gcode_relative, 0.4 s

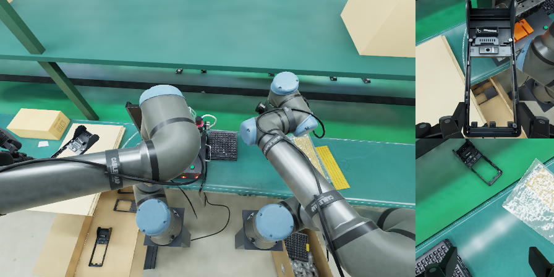R 415 -248 234, 25 -15 -96, -60 -80 -3, 88. L 93 499 403, 36 -21 -91, -52 -85 0, 70. Camera -126 1 953, 53 4 -85, 4 -100 -2

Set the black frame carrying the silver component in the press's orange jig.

T1 G91 G1 X41.1 Y-49.5 Z-75.7 A-4.7 B-5.5 C14.4 S87.6
T2 G91 G1 X-91.2 Y28.4 Z-55.9 A-0.4 B0.0 C11.3 S39.9
